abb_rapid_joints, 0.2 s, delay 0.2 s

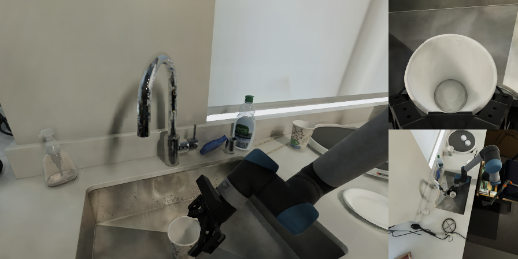R joints -165 -58 122 -170 -52 -64, 456 420 -76, 5 65 -76, 100 -8 0, 76. Camera 139 553 399, 84 -36 -41, -37 -93 4
MoveAbsJ [-164.8,-58.0,121.6,-169.8,-51.8,-64.4], vmax, fine, tool0;
g_MoveTo 75.8;

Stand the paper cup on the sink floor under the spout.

MoveAbsJ [-164.5,-59.4,121.2,-168.4,-51.9,-63.9], vmax, fine, tool0;
g_MoveTo 76.0;
